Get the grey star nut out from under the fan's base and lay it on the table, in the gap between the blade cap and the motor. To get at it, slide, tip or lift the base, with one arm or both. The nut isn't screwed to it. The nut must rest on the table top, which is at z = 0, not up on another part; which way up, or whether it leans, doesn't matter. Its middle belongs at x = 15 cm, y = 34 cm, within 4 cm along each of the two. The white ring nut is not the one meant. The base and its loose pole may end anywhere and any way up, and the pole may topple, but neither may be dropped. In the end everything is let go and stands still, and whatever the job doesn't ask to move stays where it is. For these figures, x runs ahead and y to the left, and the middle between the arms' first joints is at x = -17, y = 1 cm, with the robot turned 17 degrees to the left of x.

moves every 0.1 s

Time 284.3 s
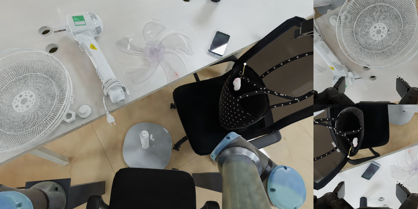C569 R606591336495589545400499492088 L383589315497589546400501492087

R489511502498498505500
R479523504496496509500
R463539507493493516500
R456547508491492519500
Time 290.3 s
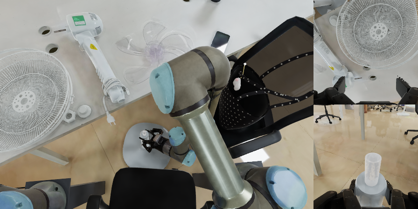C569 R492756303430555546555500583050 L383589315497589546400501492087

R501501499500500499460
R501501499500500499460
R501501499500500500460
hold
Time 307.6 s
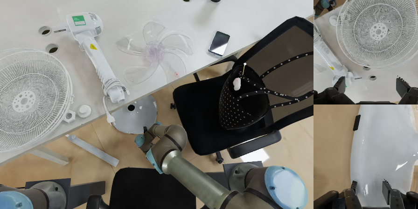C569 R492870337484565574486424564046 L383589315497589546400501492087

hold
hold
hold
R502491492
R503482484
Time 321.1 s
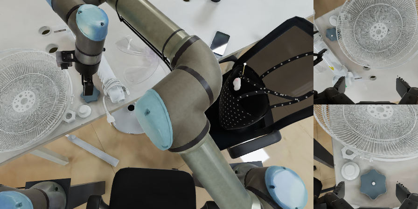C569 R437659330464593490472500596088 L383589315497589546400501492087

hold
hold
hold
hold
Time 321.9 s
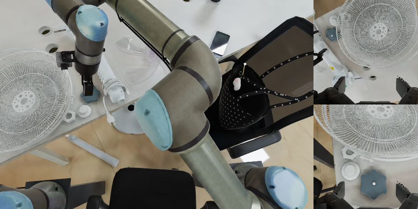C569 R437659329464593490472500596088 L383589315497589546400501492087

done
